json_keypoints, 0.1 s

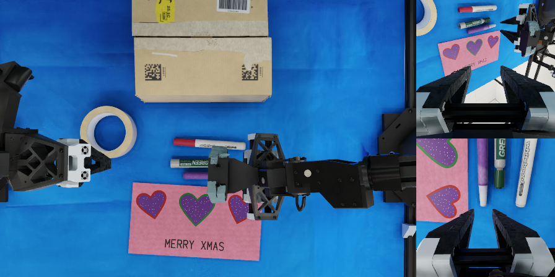R -39 -94 53, -5 27 -96, 100 -2 -6, 26. L -4 150 261, 0 -62 -78, -1 -78 62, 40. Camera 10 -4 851, 3 -2 -100, 0 -100 2
{"right": {"points": [-32.3, -126.0, 168.5, -61.3, -93.2, 54.5, -15.9, -94.2, 51.7]}, "left": {"points": [-4.7, 225.3, 354.4, -4.7, 127.0, 279.4, -4.2, 173.8, 242.0]}}

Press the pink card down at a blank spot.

{"right": {"points": [-30.2, -135.0, 227.2, -60.2, -98.9, 114.3, -13.7, -99.8, 111.3]}, "left": {"points": [-4.8, 225.3, 354.5, -4.8, 126.9, 279.5, -4.2, 173.9, 241.9]}}
